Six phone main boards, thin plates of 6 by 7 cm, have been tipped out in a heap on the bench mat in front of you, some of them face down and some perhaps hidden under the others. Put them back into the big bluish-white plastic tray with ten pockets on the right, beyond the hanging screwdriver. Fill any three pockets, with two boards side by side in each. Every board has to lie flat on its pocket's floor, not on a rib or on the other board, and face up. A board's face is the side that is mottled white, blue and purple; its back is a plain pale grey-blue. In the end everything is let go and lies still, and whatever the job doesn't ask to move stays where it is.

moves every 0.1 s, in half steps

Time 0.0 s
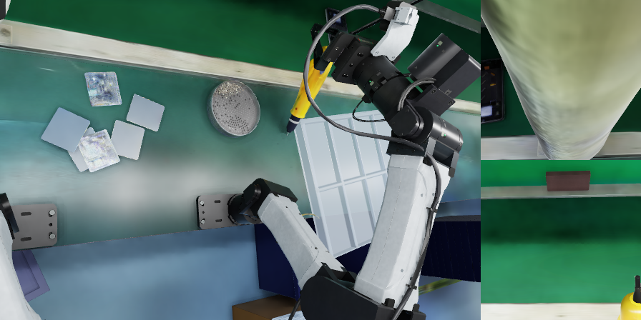C556 R607601332491553584600502509098 L472603318495559581600502505098

R477518496493498501495
R456534492484496500495
R439550487477494501490
R441562483471496502490
R446570481469502501490
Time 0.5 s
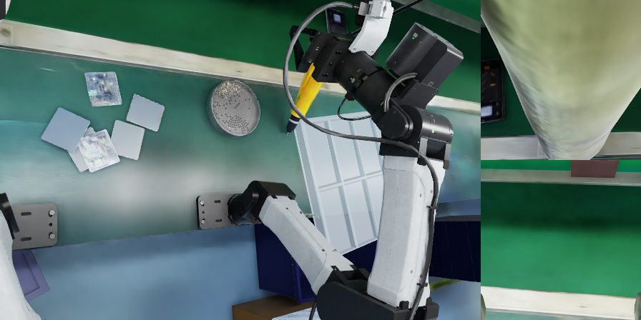C556 R595606331484560579598503518085 L472603318495559581600502505098

R449572481468504500494
R448570478469504499500
R452566480471504498500
R452566480471504498500
R450566479471504498500
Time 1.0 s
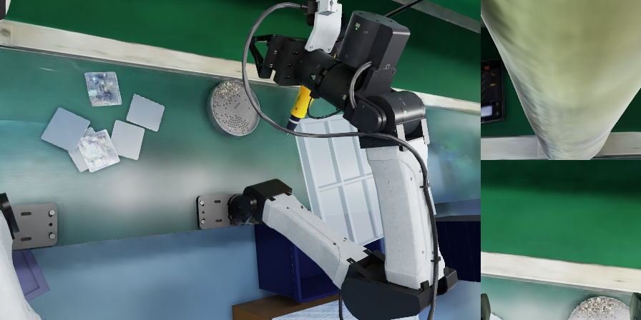C556 R581617327480572566597506523081 L472603318495559581600502505098

R448564478472504496500
R449564476472504496500
R449562476473506494500
R450562474473506494500
R448562474475506495500
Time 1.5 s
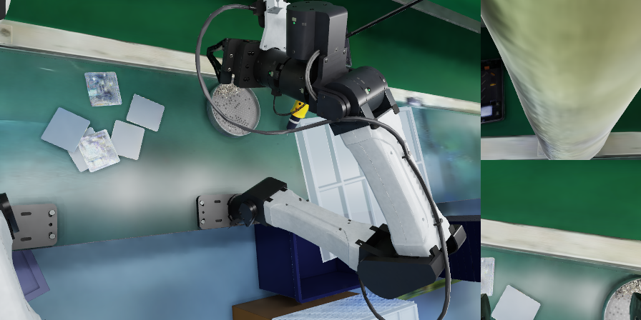C556 R568628323479582553596508525081 L472603318495559581600502505098

R450560474475506495500
R451558473476506494500
R448558474476504494500
R446554474478504495500
R445550476480504496500
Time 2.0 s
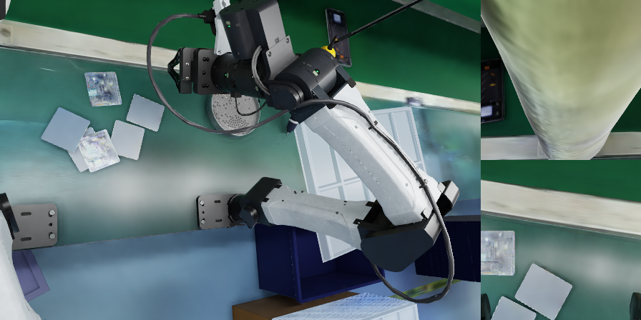C556 R556639317481591538596509526081 L472603318495559581600502505098

R440546476481504496500
R437540478482502499500
R432536478482502499500
R429534479481500501500
R450520486487502502500
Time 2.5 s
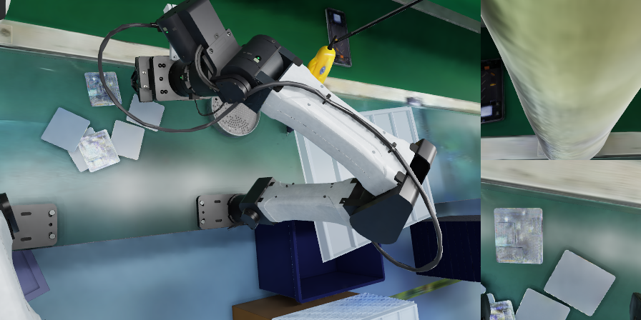C556 R544650312484595526596509527081 L472603318495559581600502505098

R456520485486502501500
R460518485486502501500
R457522483486500501500
R470518483488500500500
R477516485489500499500
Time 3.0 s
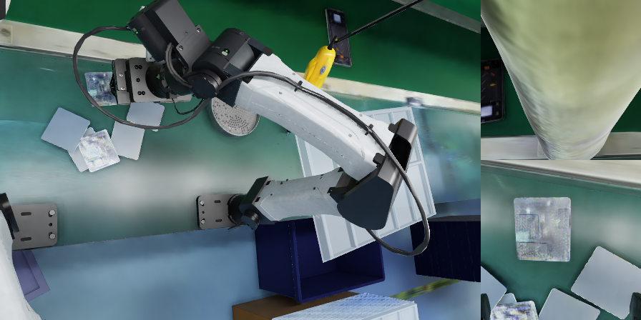C556 R537654310484597519596511526081 L472603318495559581600502505098

R479512488491500500500
R478514490492500498500
R481514489490500497500
R483512490493500496500
R483512490492498498500
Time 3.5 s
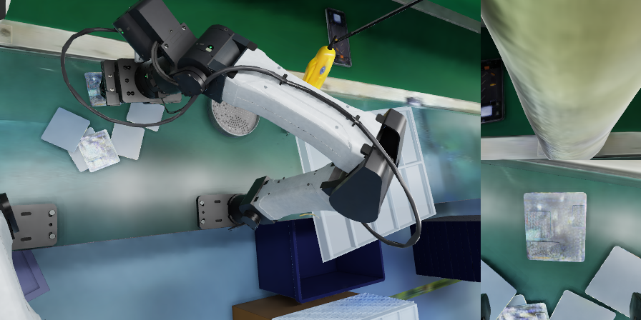C556 R534657308484598515596512526081 L472603318495559581600502505098

R485512489493498496500
R487510490493500496500
R490506492495500497500
R495502493
R497500494
